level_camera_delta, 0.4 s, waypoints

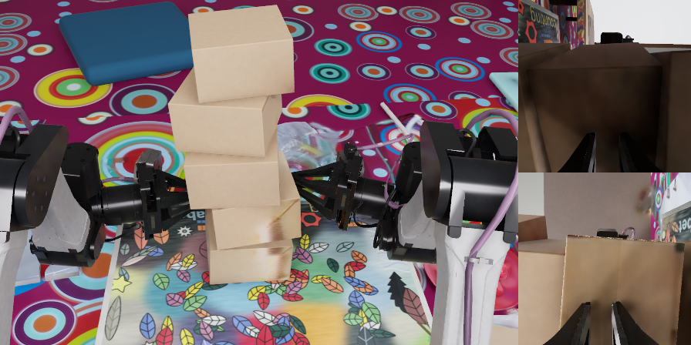R 91 577 698, -96 0 27, 1 100 1, 13. L -59 593 677, 97 1 25, 0 -100 2, 14. Camera 714, 3 63 78, 100 -5 0

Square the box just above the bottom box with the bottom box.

R500516499497500500499 L497501503500497500499
